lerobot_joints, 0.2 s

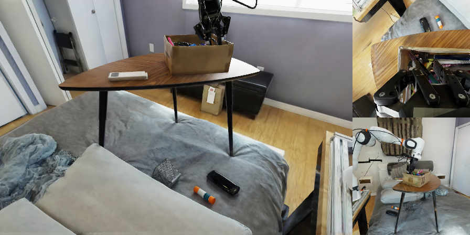R joints -5 25 -5 -83 1 87 32, 583 -95 93, -33 3 -94, 61 77 -19, 31. Camera 291 546 259, 48 -65 -59, -80 -60 1
{"j1.pos": -4.8, "j2.pos": 24.9, "j3.pos": -5.1, "j4.pos": -82.5, "j5.pos": 1.4, "j6.pos": 87.4, "j7.pos": 31.5, "grip.pos": 36}

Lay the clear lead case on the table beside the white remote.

{"j1.pos": -4.3, "j2.pos": 22.5, "j3.pos": -5.1, "j4.pos": -88.0, "j5.pos": 1.1, "j6.pos": 92.1, "j7.pos": 32.1, "grip.pos": 37}
